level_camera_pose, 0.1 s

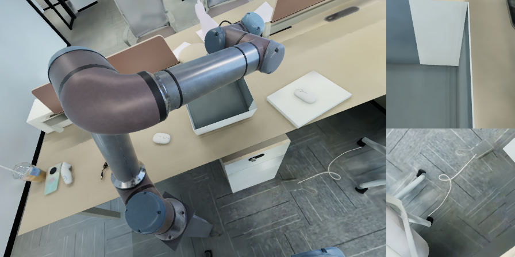R 442 343 70, 23 89 40, -86 -1 52, 87. L -66 564 624, -57 80 21, -23 -40 89, 13. Camera 1012, -21 82 53, 97 25 0
R611586268523589540414499552087 L484641406443580521477460589013

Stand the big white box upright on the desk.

L483646408446584510476473593000
